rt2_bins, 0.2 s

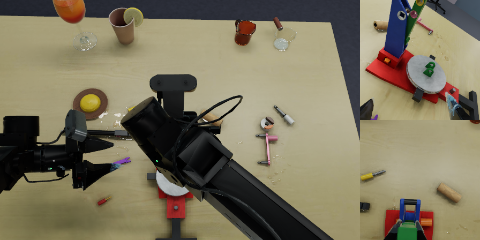R 421 -2 197, 70 0 -71, -1 -100 0, 12. L 365 140 116, 16 -93 -34, -85 -30 44, 69. Camera 158 -11 746, 42 0 -91, -1 -100 0

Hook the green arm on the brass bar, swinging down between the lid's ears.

0 128 128 124 128 128 128 255 128 128 128 128 128 128 51
